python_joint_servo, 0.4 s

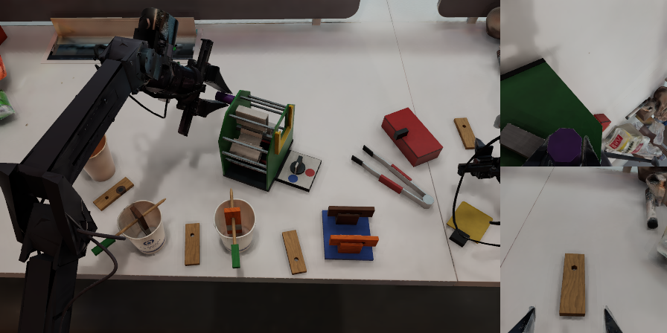R joints -17 113 54 37 -18 -10, 513 -404 65, 93 3 -38, 6 -100 6, 41. L joints -11 140 139 -53 29 -81, 570 97 128, 37 -59 -72, 74 -29 61, 18. Camera 8 8 711, 57 5 -82, 4 -100 -4
right.servo_j([-0.304, 1.973, 0.944, 0.650, -0.314, -0.175])
right.gripper.move(0.041)
left.servo_j([-0.190, 2.449, 2.418, -0.921, 0.512, -1.405])
left.gripper.move(0.018)

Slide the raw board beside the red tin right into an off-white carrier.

right.servo_j([-0.322, 2.031, 0.934, 0.745, -0.368, -0.141])
right.gripper.move(0.042)
left.servo_j([-0.192, 2.459, 2.435, -0.937, 0.512, -1.407])
left.gripper.move(0.006)
